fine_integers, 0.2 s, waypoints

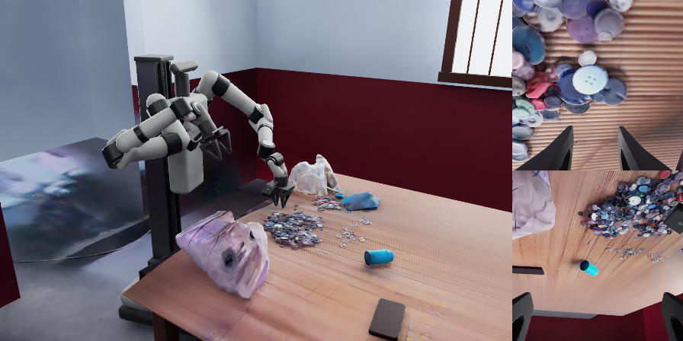R 279 -248 310, 56 0 -83, -2 100 -2, 89. L 422 -13 35, -1 2 -100, -96 27 2, 31. Camera 909 -1657 811, -32 88 -34, 94 34 0
27865,-24770,31031,-306,25457,-140,8926,42166,-1285,3504,-18900,25017,395,3101

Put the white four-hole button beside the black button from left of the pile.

27865,-24770,31031,-306,25457,-140,8926,41928,-2538,3435,-21076,23601,63,3088
